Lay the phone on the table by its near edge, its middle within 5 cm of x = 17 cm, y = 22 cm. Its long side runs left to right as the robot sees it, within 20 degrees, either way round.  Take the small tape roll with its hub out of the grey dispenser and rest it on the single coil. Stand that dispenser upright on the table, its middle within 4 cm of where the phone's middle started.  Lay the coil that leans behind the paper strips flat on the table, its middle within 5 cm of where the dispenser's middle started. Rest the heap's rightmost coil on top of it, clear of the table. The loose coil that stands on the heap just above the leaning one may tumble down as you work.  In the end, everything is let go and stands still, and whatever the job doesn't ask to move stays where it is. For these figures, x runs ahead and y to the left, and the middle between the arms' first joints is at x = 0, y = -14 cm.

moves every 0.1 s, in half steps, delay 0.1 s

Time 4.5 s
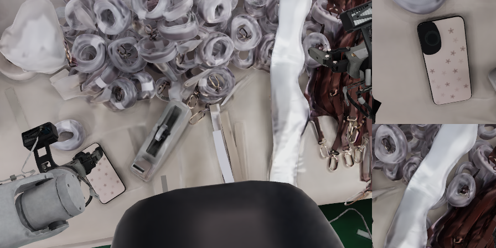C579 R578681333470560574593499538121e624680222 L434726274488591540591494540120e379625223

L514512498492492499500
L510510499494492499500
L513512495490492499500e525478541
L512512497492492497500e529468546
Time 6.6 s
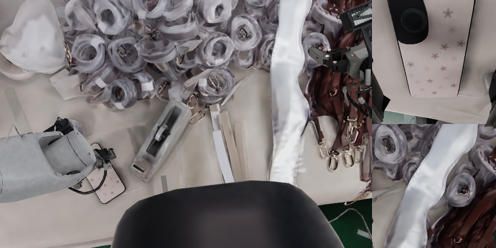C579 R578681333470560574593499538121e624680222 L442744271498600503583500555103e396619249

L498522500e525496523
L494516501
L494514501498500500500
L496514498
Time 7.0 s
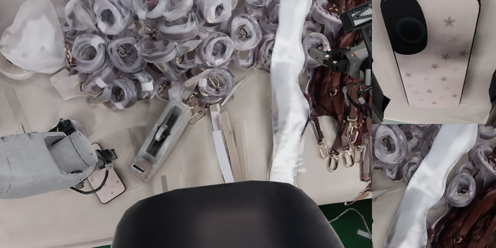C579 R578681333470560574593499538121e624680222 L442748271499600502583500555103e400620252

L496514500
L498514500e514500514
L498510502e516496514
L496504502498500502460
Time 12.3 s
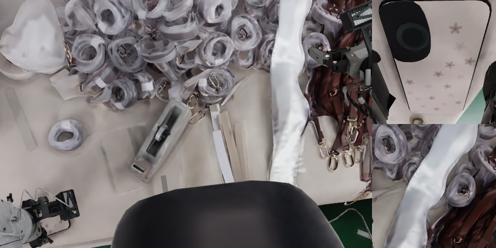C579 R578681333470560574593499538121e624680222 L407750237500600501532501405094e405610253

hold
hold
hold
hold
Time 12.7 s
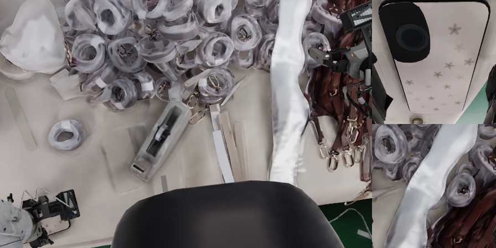C579 R578681333470560574593499538121e624680222 L407750237500600501532501405097e405609253

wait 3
L518468514500496500500
L535434526500490498500
L551438544502488498500
L553460549504488500500
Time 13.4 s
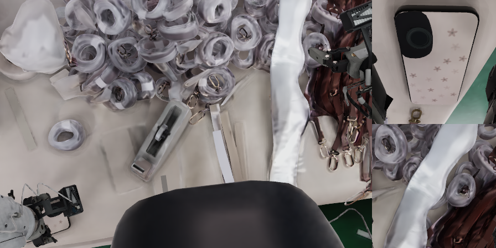C579 R578681333470560574593499538121e624680222 L412743239501600500537500407097e407602251

L561470548502488498500
L541480531502492498500
L540482533502494498500
L546478536500488498500
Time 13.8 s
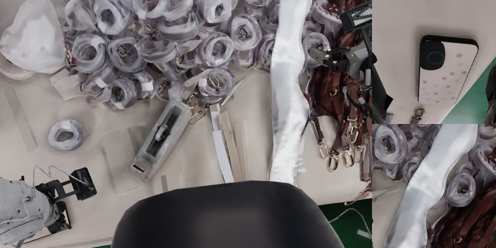C579 R578681333470560574593499538121e624680222 L421738246501600501545500410097e410596250

L559472547502488496500e499484488
L538480533504494498500e495490489
L543482531504492498500
L548478534500488498500
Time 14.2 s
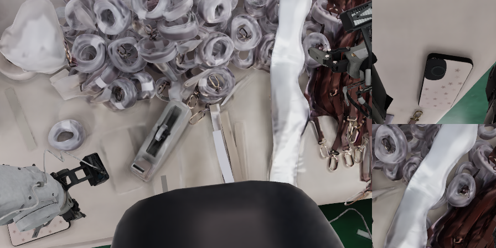C579 R578681333470560574593499538121e624680222 L430734253501600501551501414097e410594248

L561472548502488496500
L538480537504492498500
L538482537504492500500
L546480540502488500500
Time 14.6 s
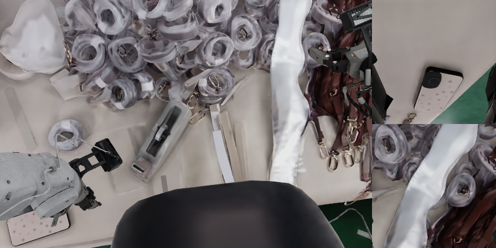C579 R578681333470560574593499538121e624680222 L439730259502600502559500419097e412593249

L561478550502488498500
L538486533502492498500
L540488533502494498496e503508508
L548488538500488498500
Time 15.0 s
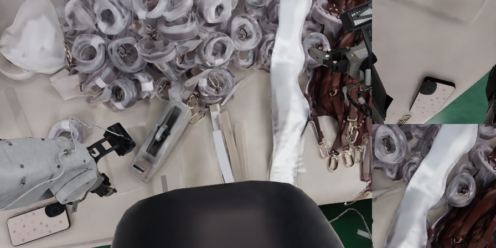C579 R578681333470560574593499538121e624680222 L448726265502600502565501424097e415593250

L563484550502486496500
L540490533502492498500
L540494533502492500500
L550494538502488500500
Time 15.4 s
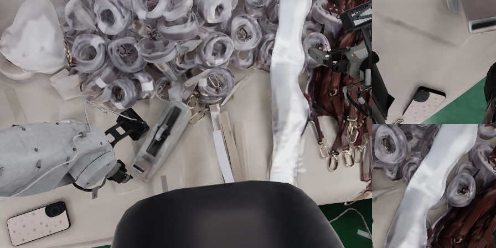C579 R578681333470560574593499538121e624680222 L457724272503600503571500429094e417594253

L563492550504488498500
L541496531502492498500
L540498533500492498500
L550500538500488500500
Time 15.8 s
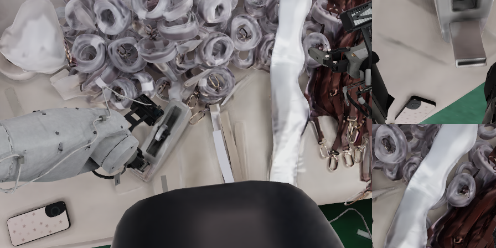C579 R578681333470560574593499538121e624680222 L467723279503600504576500435094e423597257

L559500547502488498500
L541500531502492498500e514522518
L531500528502492500500e510520513
L531500524500492500500
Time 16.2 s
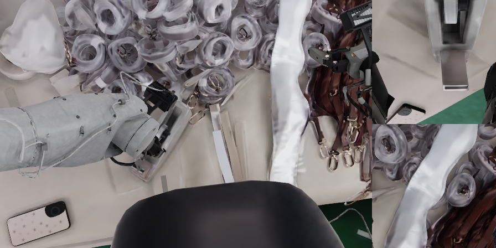C579 R578681333470560574593499538121e624680222 L476723285503600504581501441094e427600261

L531500526502494498500
L524500521502494498500
L520500517
L516500514
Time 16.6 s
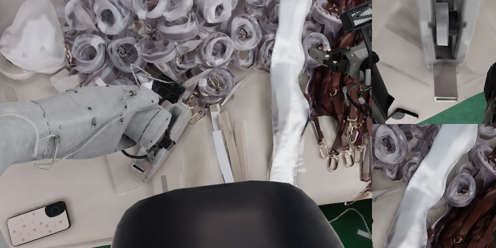C579 R578681333470560574593499538121e624680222 L481723289503600505583500444094e430603263

L513500512500496500500
L511500511
L511500511
L511500511500498500500
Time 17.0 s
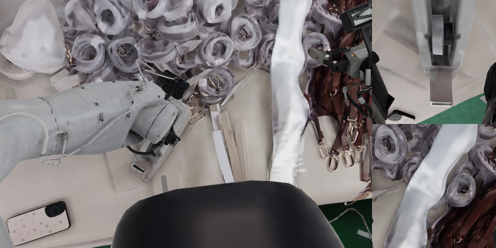C579 R578681333470560574593499538121e624680222 L484723291503600505584500446094e432604264

L509500509
L505500507
L502500504
hold
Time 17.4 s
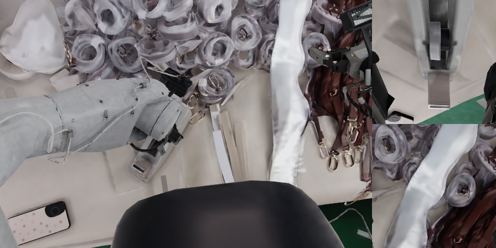C579 R578681333470560574593499538121e624680222 L485723292503600505585500447094e434605265

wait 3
L506512497
L511524493502500498500
L509544493
L503552494
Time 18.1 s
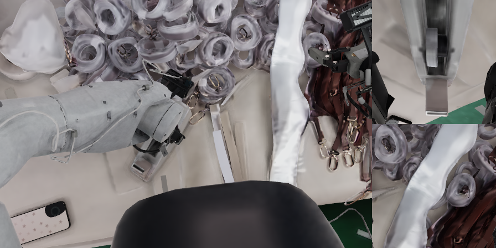C579 R578681333470560574593499538121e624680222 L487726292504600506585500447094e435607266

L496552498
L496532502
L496526502
L498526502
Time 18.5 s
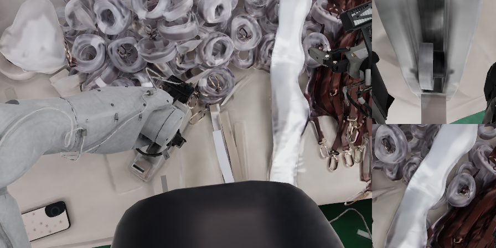C579 R578681333470560574593499538121e624680222 L487734291504600506585500447094e436613268

L496528500
L496522500
L496518502
L498516502
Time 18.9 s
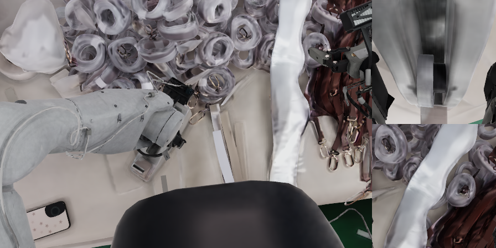C579 R578681333470560574593499538121e624680222 L487739291504600506585500447094e437616269

L498514502
L496514500
L496514502
L496510502e514498502
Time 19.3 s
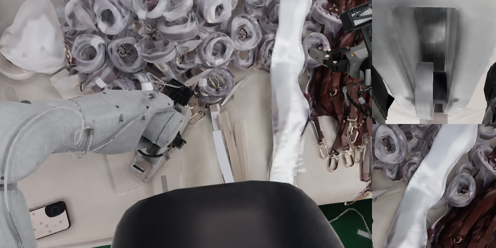C579 R578681333470560574593499538121e624680222 L487741291504600506585500447094e438618269

L498506502500500500460e514494500
L496500503502500502460
L496500503502500502460
L502500500500500500460
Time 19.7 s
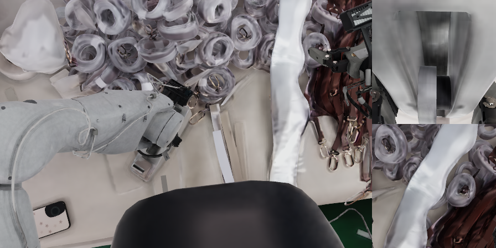C579 R578681333470560574593499538121e624680222 L486742291503600506585500447069e439617269

L502500500500500500460
L502500500500500500460
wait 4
L502486500
L502474500
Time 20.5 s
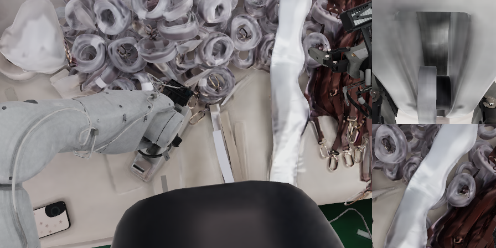C579 R578681333470560574593499538121e624680222 L486742291503600505585501447069e440617269

L499476490500508500490
L499484488504516498490
L497492477502520498490
L493494475500518500490
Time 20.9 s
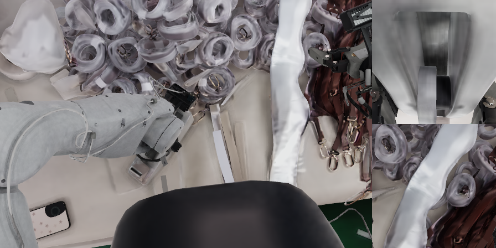C579 R578681333470560574593499538121e624680222 L486740287504600505580500441069e439614269

L484492482502512500490
L477492487504508500490
L469494490
L467494492502504500490
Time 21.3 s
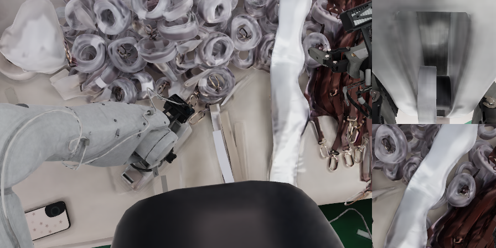C579 R578681333470560574593499538121e624680222 L484740283504600504575500434069e438612268

L458494501502498500490
L451494508502492500490
L436494512502486500490
L428494512502482500490
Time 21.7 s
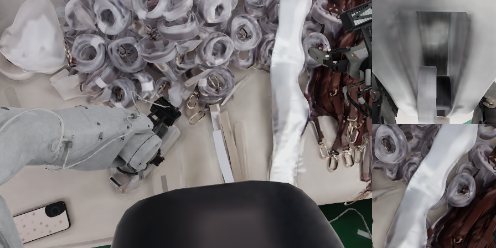C579 R578681333470560574593499538121e624680222 L475740281504600504577499436069e432610266

L444496511502486500490
L445494504502486500490
L438494497502486500490
L432494492502484502490e445494475
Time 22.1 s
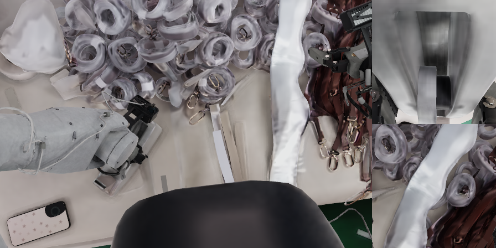C579 R578681333470560574593499538121e624680222 L463740281504600504583499444069e423609263

L440494481502480500490e439498471
L449494472502476498490
L453496470500478500490
L473496487502488500490
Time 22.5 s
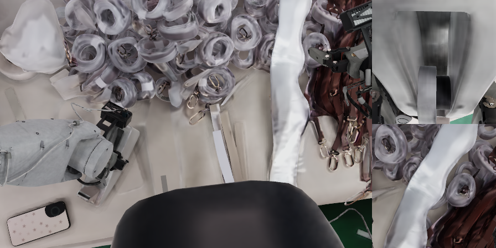C579 R578681333470560574593499538121e624680222 L451740276503600505590500457069e413608258

L481494490502488500490
L482494486502484500490
L480496482502484500490
L485496488502486500490
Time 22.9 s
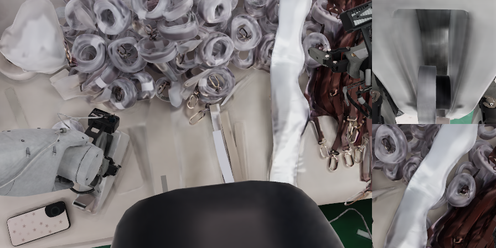C579 R578681333470560574593499538121e624680222 L447740272502600505594500466069e408608255

L489496493502488500490
L492496497502494500490
L496500502
L498504504
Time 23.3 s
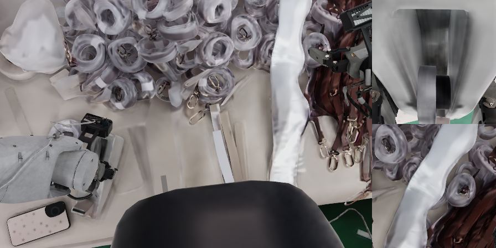C579 R578681333470560574593499538121e624680222 L445740269502600506596500472069e405609253

L499508506
L500512504
L499510506
L499502506502500500522
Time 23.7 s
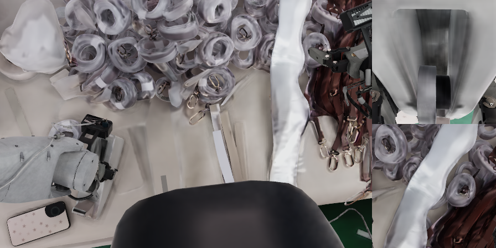C579 R578681333470560574593499538121e624680222 L444742269502600506596500472069e405610254

L501498506502500500521
L501498508502500500519
L498500504
hold
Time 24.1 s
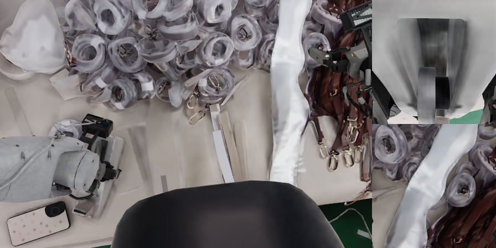C579 R578681333470560574593499538121e624680222 L445742270502600506596500472089e405610254

hold
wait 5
L498474502510500497500
L496450502521502494500
L496436498523502493480
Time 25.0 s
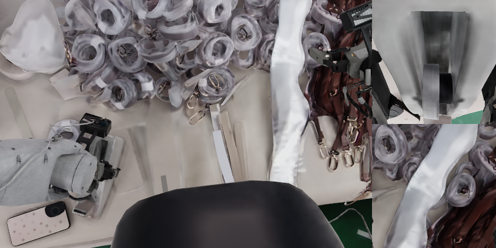C579 R578681333470560574593499538121e624680222 L444741270502600510596501472090e404610253

L494434497523502491480
L496458498515502494487
L498486496
hold
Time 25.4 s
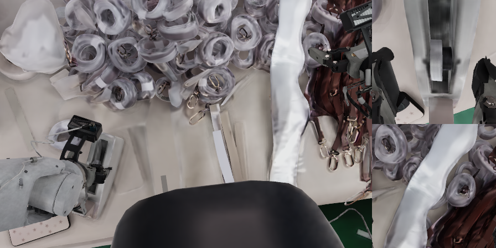C579 R578681333470560574593499538121e624680222 L443729270508597524596500470071e397602242

hold
hold
L500504496498496500491
L503506492498494500491
L505504495500496500494
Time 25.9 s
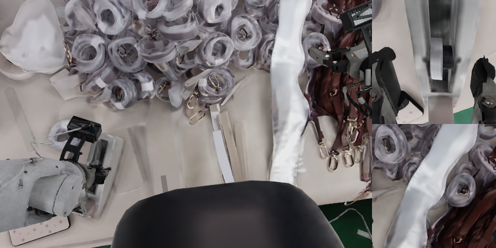C579 R578681333470560574593499538121e624680222 L443730270507597524596500472066e397602242

L504502497500500500460
L502500498500500500460
L502500500500500500460
L502500500500500500469
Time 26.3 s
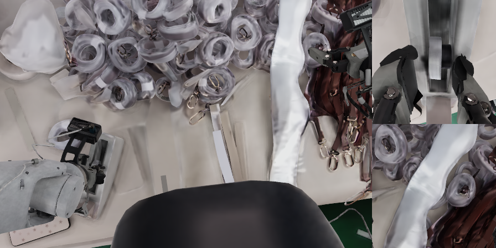C579 R578681333470560574593499538121e624680222 L443730269507597524596500473026e397603242

L502500500500500500480
L502500500500500500490
L502500500500500500490
L502500500500500500490
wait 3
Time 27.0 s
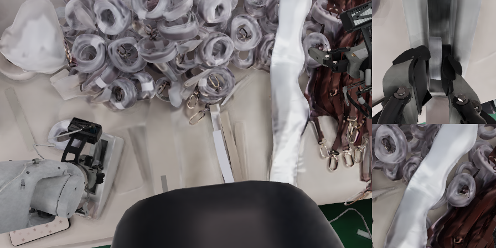C579 R578681333470560574593499538121e624680222 L443730269506597524596501473011e397602242

hold
L500482500
L500464500
L498430500
L498406500
L477434527502494500490
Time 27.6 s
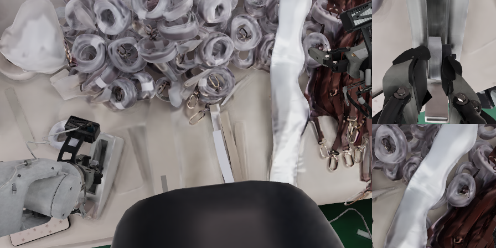C579 R578681333470560574593499538121e624680222 L444721269507597523596500473011e396597237

L454478551502490500490
L437502557502486502490e484510486
L455502537502490502490e487510490
L460512533500490500490
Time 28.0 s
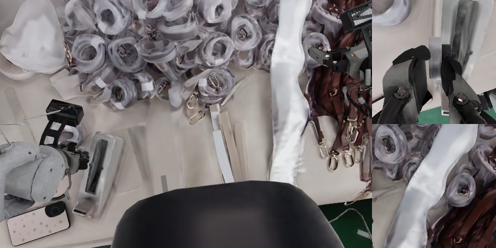C579 R578681333470560574593499538121e624680222 L437715277506597525598500478011e395593230

L453524539498488500490
L444530546500484502490
L458524531500488502490
L469518526500490502490
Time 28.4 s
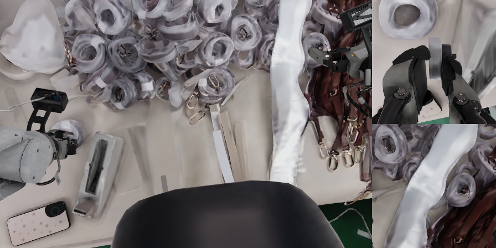C579 R578681333470560574593499538121e624680222 L429719284504597525599500485011e393596232

L471516527500492500490
L471516525500492500490
L474514519500494502490
L480510514498494502490
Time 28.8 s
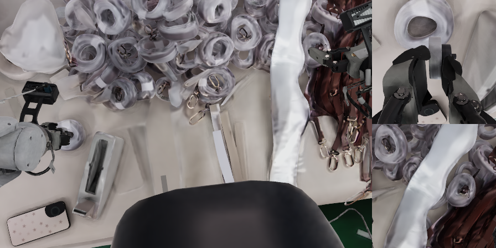C579 R578681333470560574593499538121e624680222 L424722289503597525599500490011e393599234

L484508512
L487506510
L487506509500498500490e494510499
L487506507e492510497
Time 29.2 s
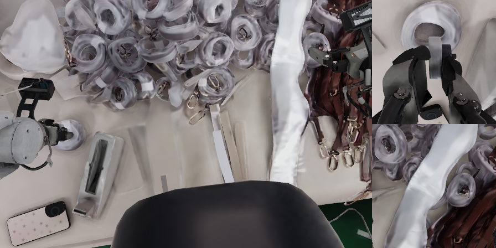C579 R578681333470560574593499538121e624680222 L422724292502597525600500492011e393600236

L487506507500496500490
L489504507
L491502505
L494502501
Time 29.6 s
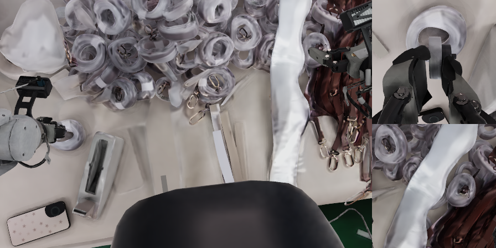C579 R578681333470560574593499538121e624680222 L420725293502597525600500494011e393602236

L496500500
hold
L496500500
L496500500
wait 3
L496516502
L496530502500498502490
L498534500
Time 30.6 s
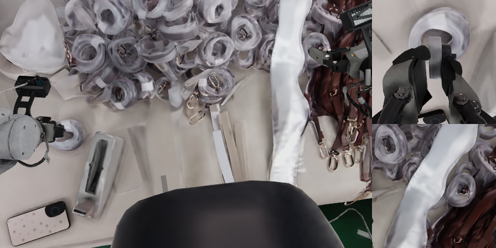C579 R578681333470560574593499538121e624680222 L419727294501597525600500495011e393603237

L502528500
L502516500
L502514498
L502514500
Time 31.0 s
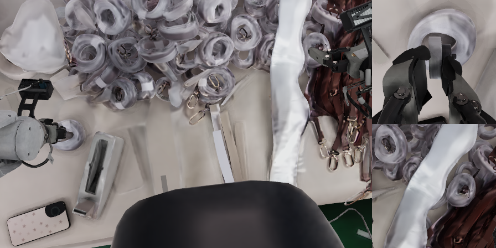C579 R578681333470560574593499538121e624680222 L419732293500597525600501495011e393606240

L502514500
L504512500
L504514500
L504514500
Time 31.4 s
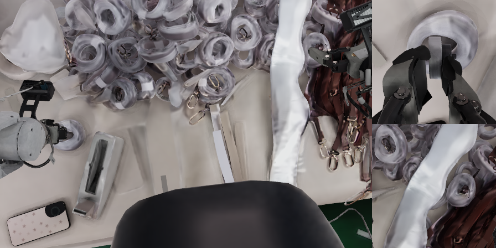C579 R578681333470560574593499538121e624680222 L418734293501597525600501495011e393607241

L502510500
L502504500500500500529
L502502500500500500529
L504500502500500500523
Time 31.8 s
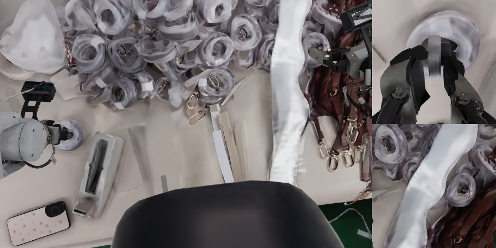C579 R578681333470560574593499538121e624680222 L418735293500597525600501495024e393608242

L504500500500500500506
L502500500
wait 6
R477516489502502500500 L494476499
R454532476506506503500 L488452497
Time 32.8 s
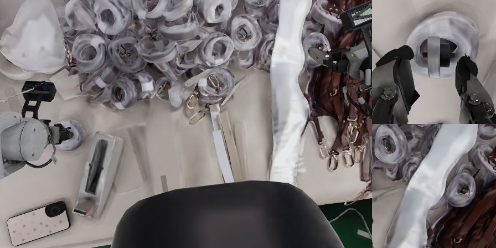C579 R578681333471560575593499537121e624680222 L419735293500597524600501495038e393608241

R438544466506504503500 L480436500
R438544466504504502500 L466442496
R438544466504506502500 L455448493
R438544466506506503500 L447454488
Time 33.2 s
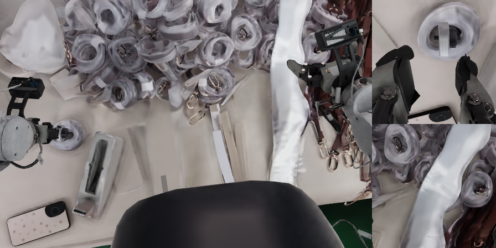C579 R568688328474556579595498532121e620685216 L414724292501597524600500495038e391601233

R436544466504504502500 L449454488e477484437
R438544466504504502500 L447454490e479486437
R438542466506504503500 L449452490
R436546466503504504500 L466470496
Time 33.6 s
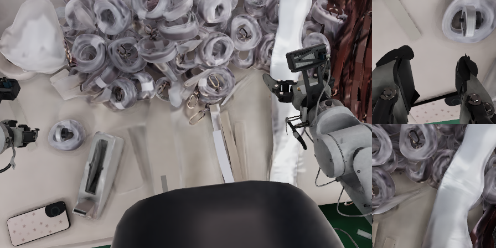C579 R557696323478551583596498527121e617689211 L405716289501597524600500495038e388598223

R435546468503504504500 L486488502
R435544470506506503500
R437548472506506503500
R437550474505504505500
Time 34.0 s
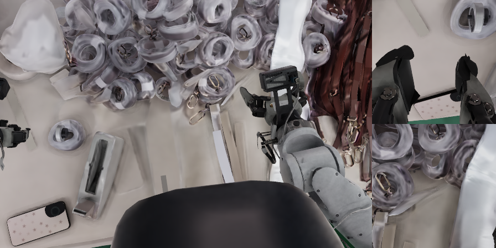C579 R546704318482547586598498522121e611693208 L402713289501597525600501495038e387597219

R438550479505506505500
R439556485504506502500
R440558493502504502500
R450552498502504502500
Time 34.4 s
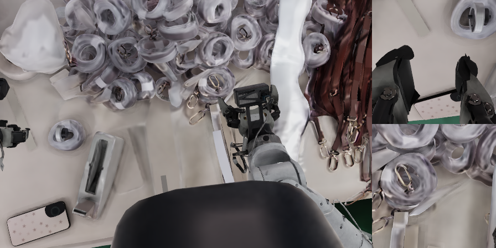C579 R534714314485543589598499517121e602699205 L402713289501597525600501495038e387597219

R466534500e454518482
R475528505502502502500e456516483
R481528510504504502500
R483530508
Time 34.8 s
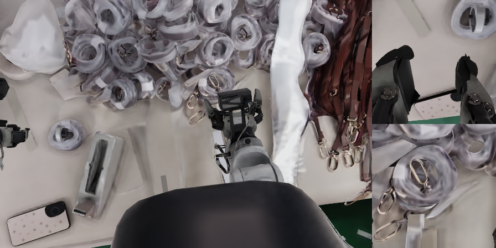C579 R528721315486541590599500515121e593703203 L402713289500597525600501495038e387597219

R481522506502502500500
R485516506e469508492
R487514505502502500500e471508488
R494512503
